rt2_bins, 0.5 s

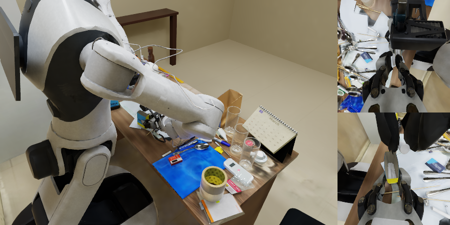R 241 37 57, -16 91 -38, 99 17 0, 28. L 254 46 145, 13 -46 -88, -97 -25 -1, 7. Camera -190 -734 784, 48 63 -61, 80 -60 0

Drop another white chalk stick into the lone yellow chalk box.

0 128 128 128 128 128 128 204 122 125 118 126 128 132 255
